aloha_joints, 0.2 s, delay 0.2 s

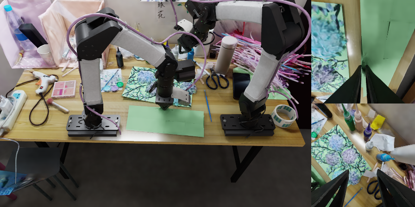R joints 34 91 69 -44 -5 -9, 303 -74 152, 29 30 -91, 69 -72 -2, 59. L joints -75 99 56 -47 0 21, 74 21 43, 0 -1 -100, -99 11 0, 8. Camera -501 63 784, 62 -1 -78, -1 -100 0
[-1.300, 1.725, 0.982, -0.823, 0.007, 0.372, 0.09, 0.593, 1.591, 1.211, -0.768, -0.091, -0.151, 0.66]

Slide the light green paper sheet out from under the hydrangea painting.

[-1.286, 1.774, 0.955, -0.771, -0.001, 0.404, 0.00, 0.571, 1.530, 1.257, -0.785, -0.110, -0.184, 0.67]
